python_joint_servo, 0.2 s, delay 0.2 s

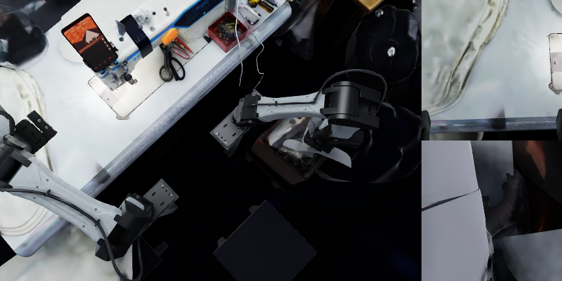R joints -143 139 52 -4 0 -68, -233 -385 -185, 1 0 -100, -96 -26 -1, 8. L joints 12 78 98 -82 6 12, 284 253 308, 47 -1 -88, -2 -100 0, 98. Camera -117 42 1075, 13 -12 -98, -70 -72 0
right.servo_j([-2.493, 2.423, 0.913, -0.068, -0.004, -1.191])
right.gripper.move(0.008)
left.servo_j([0.212, 1.355, 1.703, -1.435, 0.106, 0.211])
left.gripper.move(0.098)

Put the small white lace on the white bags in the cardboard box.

right.servo_j([-2.431, 2.539, 0.815, 0.154, 0.002, -1.125])
right.gripper.move(0.000)
